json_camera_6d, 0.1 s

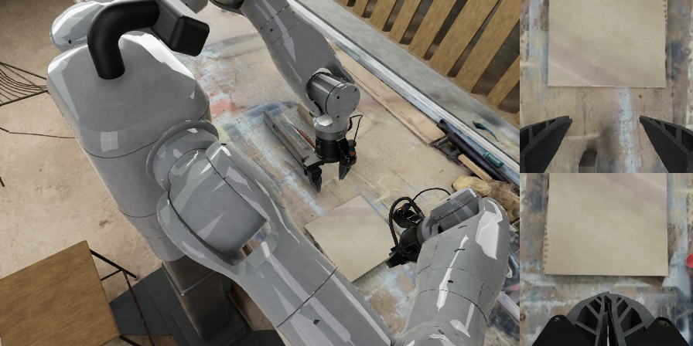R 306 189 806, -14 41 90, 85 -41 32, 0. L 181 23 930, 11 75 65, -86 41 -32, 69. Camera 840, 1 -61 -79
{"right": {"position": [0.306, 0.189, 0.806], "rotation": [-0.502, -0.814, 0.294, 0.853, -0.410, 0.322], "gripper": 0.000}, "left": {"position": [0.181, 0.023, 0.930], "rotation": [0.506, 0.519, -0.689, -0.855, 0.407, -0.321], "gripper": 0.069}}

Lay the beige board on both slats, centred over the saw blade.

{"right": {"position": [0.306, 0.189, 0.807], "rotation": [-0.501, -0.815, 0.293, 0.854, -0.409, 0.322], "gripper": 0.000}, "left": {"position": [0.189, 0.039, 0.919], "rotation": [0.504, 0.504, -0.701, -0.855, 0.405, -0.324], "gripper": 0.070}}
